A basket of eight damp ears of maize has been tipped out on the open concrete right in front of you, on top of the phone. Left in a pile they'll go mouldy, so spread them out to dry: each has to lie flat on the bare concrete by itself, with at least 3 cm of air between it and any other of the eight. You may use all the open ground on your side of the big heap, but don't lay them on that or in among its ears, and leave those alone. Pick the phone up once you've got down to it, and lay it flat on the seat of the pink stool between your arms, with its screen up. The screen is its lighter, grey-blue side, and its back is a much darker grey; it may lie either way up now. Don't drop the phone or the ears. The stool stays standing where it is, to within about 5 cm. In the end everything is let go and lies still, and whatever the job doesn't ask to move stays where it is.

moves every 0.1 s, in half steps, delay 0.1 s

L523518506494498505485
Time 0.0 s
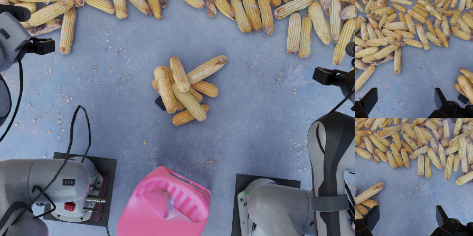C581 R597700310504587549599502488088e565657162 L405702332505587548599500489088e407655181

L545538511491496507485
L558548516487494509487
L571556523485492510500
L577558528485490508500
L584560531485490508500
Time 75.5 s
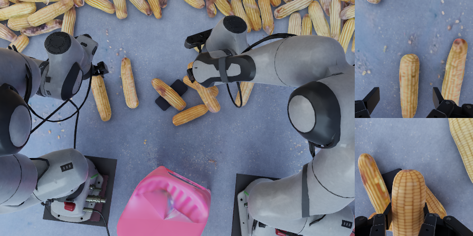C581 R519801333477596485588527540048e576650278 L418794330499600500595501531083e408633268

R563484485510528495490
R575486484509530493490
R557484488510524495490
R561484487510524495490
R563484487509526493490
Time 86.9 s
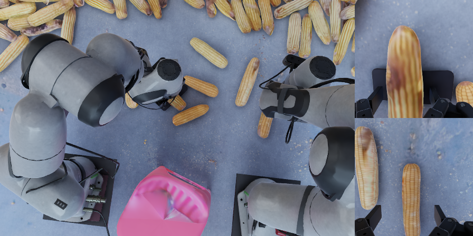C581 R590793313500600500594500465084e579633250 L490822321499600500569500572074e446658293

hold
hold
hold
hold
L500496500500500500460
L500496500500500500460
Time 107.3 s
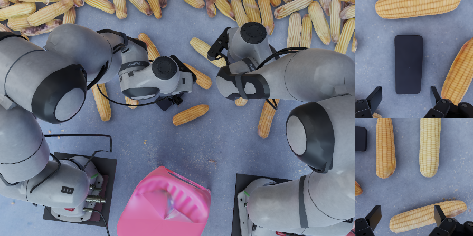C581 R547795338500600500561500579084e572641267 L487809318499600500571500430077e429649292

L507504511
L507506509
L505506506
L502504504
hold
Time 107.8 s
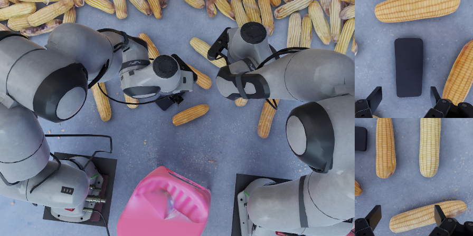C581 R547795338500600500561500579084e572641267 L488809320500600500570500428077e429649293

hold
hold
hold
hold
hold
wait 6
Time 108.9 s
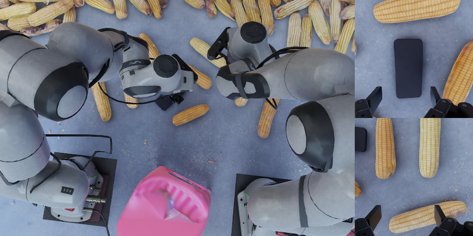C581 R547796338500600500561500579084e572641267 L488810320499600500570500428077e430650294

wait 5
L500526500
L500548498
L502566498
L512560495
L517562494497498494500
L520558496499498494500
L518556500499498494500
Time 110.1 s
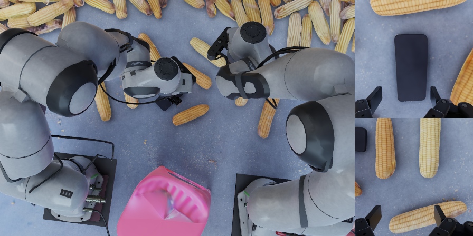C581 R547796338500600500561500579084e572641268 L486817320497600500569502428077e433654296

L518552498499498494500
L518544498499498494500
L516540496499498494500
L514536497
L514536497
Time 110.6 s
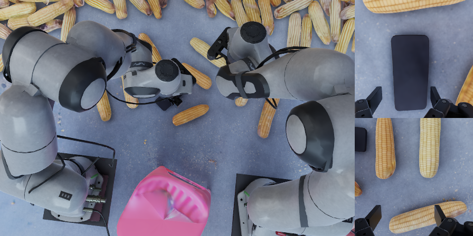C581 R547796338500600500561500579084e572641268 L487821320498600500570502428077e436658299

L513538495
L513536495
L513530495
L513524495
L513520495
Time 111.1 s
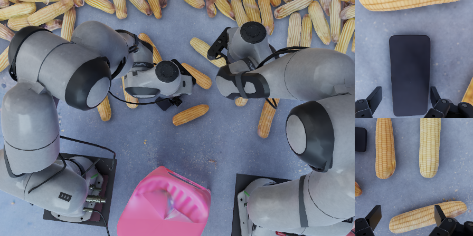C581 R547796338500600500561500579084e572641268 L487825320498600500570502428077e438660300

L512518495
L511518493
L509518493
L508514495
L504508498
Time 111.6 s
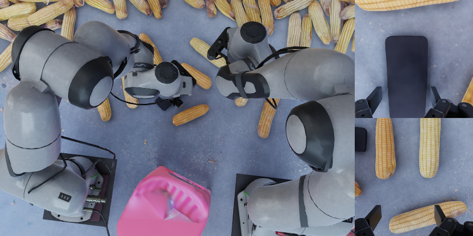C581 R547796338500600500561500579084e572641268 L488827320500600500570500429077e439662301

hold
L500496502
L500494502
L498494502
L498496500
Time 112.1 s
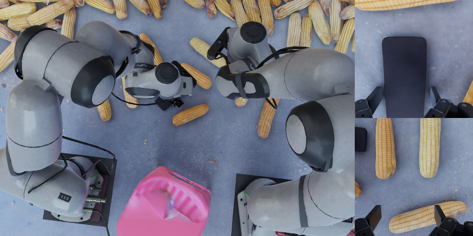C581 R547796338500600500561500579084e572641268 L489827320500600500570500429077e439663301

L498496500
L498496498
L498496498
L498496498
L498496498
L498496498
L498496498
L498496498
L498496498
L498496498
L498498498
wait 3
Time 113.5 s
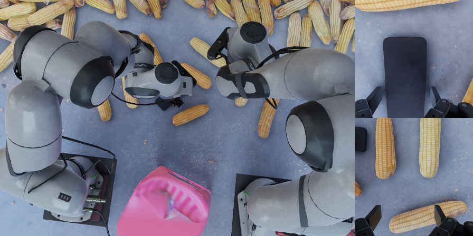C581 R547796338500600500561500579084e572641267 L489827320500600500570500429077e439662301

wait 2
L500500500500500500460
L500500500500500500460
L500500500500500500460
L500500500500500500460
L500504498500500500460
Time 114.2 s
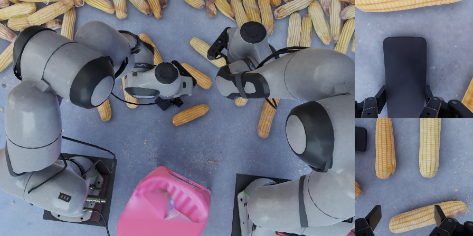C581 R547796338500600500561500579084e572641267 L488826320500600500570500429061e439662301

L500502500500500500460
L500502502500500500460
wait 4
R496482496491508507500 L500476502
R489464495482516516500 L500450502
R484446498474520523500 L500418502496498496490
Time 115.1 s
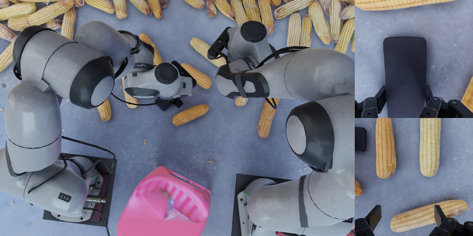C581 R546795337498600496565505576084e573641267 L489826320500600500570500429061e436661300

R482434502473522529500 L496390500491496493490
R482432502473522531500 L490386501484490484490
R480436500474522535500 L480392502477486476490
R478438500476524535500 L476404501472484469490
R478440500476524537500 L480414498468484465490
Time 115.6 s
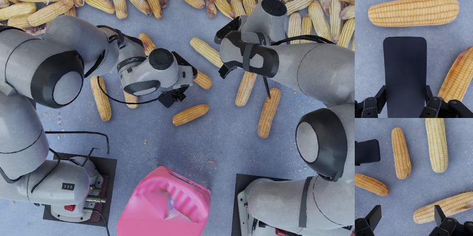C581 R544783336481596481573527563084e576639263 L491810320510599492574488434061e423654299

R478440502478524539500 L488420497468484461490
R478438502478524539500 L500422498469482459490
R480438504480526540500 L514422498469482455490
R481438506482526540500 L522422500471482451490
R481438506484526542500 L526420503470480449490
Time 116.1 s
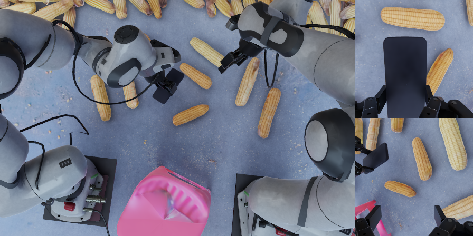C581 R539771334454584471573554541084e580638262 L487795321533591476576459450061e393654298

R481438506486526542500 L529416507472480447490e347572494
R477438507486526542500 L531414511472480445490e350582490
R475440507488528541500 L532410515474480442490
R471442509490528541500 L532406517476480442490
R469444509490528541500 L532402519478478442490
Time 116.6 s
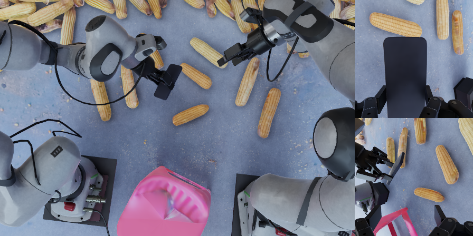C581 R534759334430566472562575522084e584638261 L489784323559575469568434469061e370665296

R465450508492528541500 L530398519479478440490
R462456506492530541500 L528396521481478440490
R458466505494530541500 L526394521483478437490
R456472503496530541500 L525392523485476437490
R452480503496530541500 L525388525487476435490
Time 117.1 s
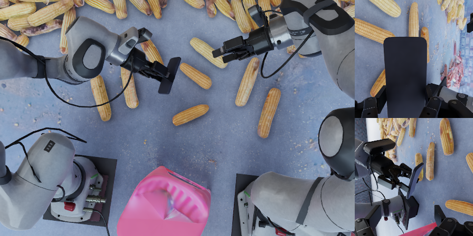C581 R526749336413545481545589508084e585638260 L491772324579554471552416485061e352679291

R450486505499530542500 L523386528489476435490
R449494508499530542500 L521384530491476435490
R449498510499532542500 L518384532493474436490
R451504509501532542500 L514390535493474436490
R455508511502530540500 L512400533496474440490
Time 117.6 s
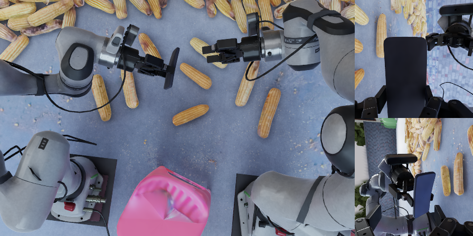C581 R513744337402518498518598500084e587640262 L494756327595522479522402498061e339702282

R469510509501524532500 L509414531497476450490e477608456
R475510511502518522500 L507434527500482464490e489566473
R479508512502514516500 L503454524502486478490
R481506512501512510500 L500472520505490487490
R483506510501510508500 L496478519505492493490
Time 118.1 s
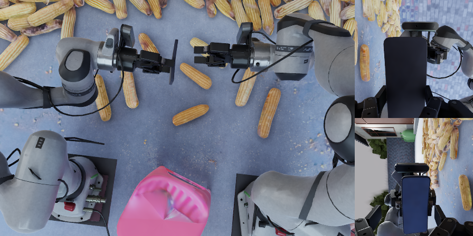C581 R507745337400504506504600499084e590643267 L495748328599503486503400502061e336715277

R485508508501508506500 L496480517505492493490e498486498
R485510508502508504500 L496480517503494494490e500482500
R485512508502508504500 L495484513504496496490
R485514506500508504500 L495492507
R490516505500508502500 L494498505
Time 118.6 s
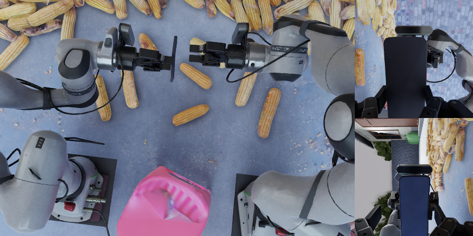C581 R503743338400500508500600500084e590644268 L495746330599499489499400501061e336715277

R496518504500508500500 L496502500e500476502
R501518506500506500500 L496504498e500478504
R503518506500506498500 L498504498
R503516506500506498500 L500504496
R503516506500506498500 L502502496
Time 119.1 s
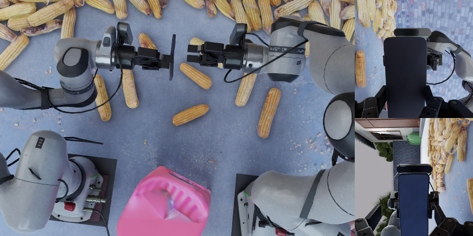C581 R502743338400499509499600500084e590644269 L494746331599500489500400500061e336712277

R502516504 L504500496
R502516504 L504498496
R502510502 L504498498
R502504502 L504498500
hold
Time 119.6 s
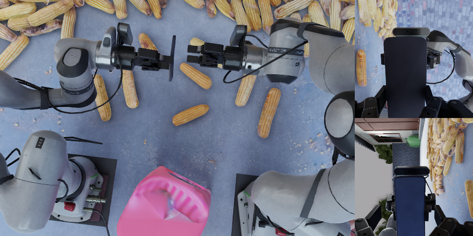C581 R502746339401500511500600499084e591645270 L494746330599500489500400500061e336712277

hold
hold
L500500504
L498500504
L500500504
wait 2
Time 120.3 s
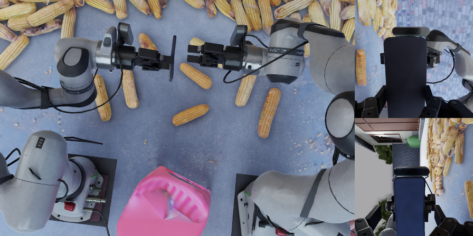C581 R502746339401500511500600500084e591645270 L495746330599500488500400500061e336712277

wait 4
R484500502
R470500503
R460500504
R458502503
R466502504
R473502507
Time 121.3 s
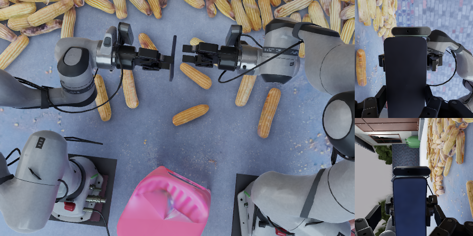C581 R497745338401500511500600499084e590645270 L495746331599500488500400500061e336712277

R479502508
R479502510
R477502513
R475502513
R477502513
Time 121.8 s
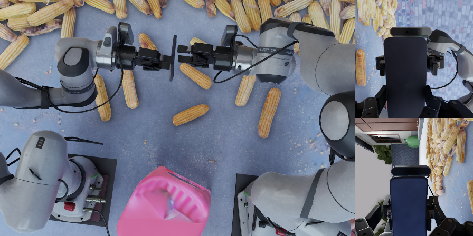C581 R494745338401501511501600499084e588645270 L495746331599500488500400500061e336712277

R481502512
R487502511
R491502511
R493504511
R493504511
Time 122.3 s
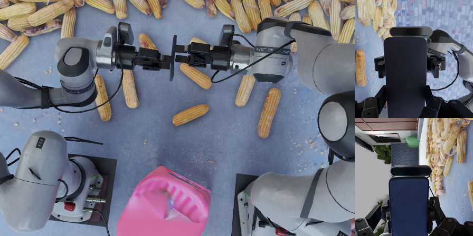C581 R493745339401501511501600499084e588645271 L495746331599500488500400500061e336712277

R493504511
R493504511
R495504509
R499504506
hold
hold
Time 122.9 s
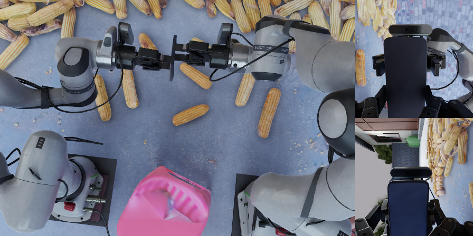C581 R491745340401500511500600499084e588646272 L495746331599500488500400500061e336712277

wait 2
R502498496
R500498496
R500498496
R500498496
R502498496
R502496498
R502496498
R502496498
R502496498
R502496498
R502498496
R502498496
